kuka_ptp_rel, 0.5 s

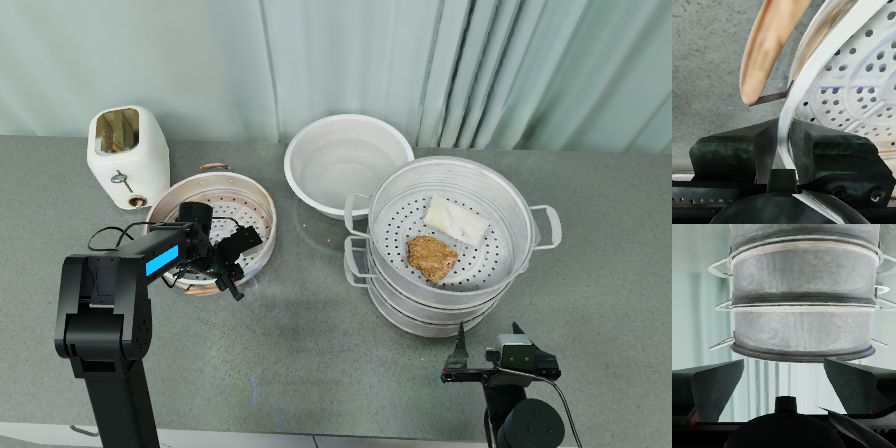R joints -2 4 0 -4 -2 0, 245 -257 234, 98 0 -18, 0 100 0, 83. L joints -1 122 76 -30 19 54, 424 199 68, 19 -31 -93, 84 54 -1, 9. Camera -5 -17 949, 54 1 -84, 0 -100 -1

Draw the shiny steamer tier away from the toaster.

L: PTP_REL {A1 -1.52, A2 -7.07, A3 -12.04, A4 5.97, A5 -0.09, A6 -1.50}
L: GRIP(0.0)
